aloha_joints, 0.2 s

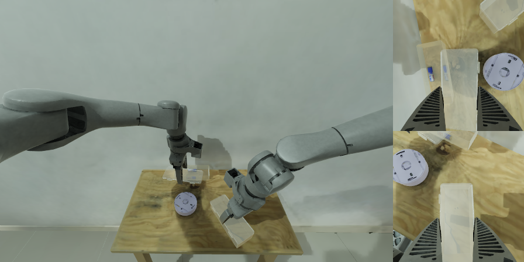R joints 50 -50 -131 -131 130 -22 -50, 389 -99 52, 23 12 -97, 47 -88 0, 76. L joints -38 31 105 -90 -15 48 -60, 569 101 85, 11 -1 -99, -98 18 -11, 79. Base. Camera 45 27 658, 84 1 -54, 0 -100 -1
[-0.658, 0.534, 1.831, -1.577, -0.267, 0.832, -1.048, 0.66, 0.881, -0.879, -2.280, -2.284, 2.275, -0.376, -0.875, 0.64, 0.000, 0.000, 0.000]

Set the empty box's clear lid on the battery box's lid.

[-0.712, 0.702, 1.907, -1.763, -0.215, 0.706, -1.078, 0.62, 0.899, -0.868, -2.305, -2.283, 2.280, -0.361, -0.863, 0.61, 0.000, 0.000, 0.000]
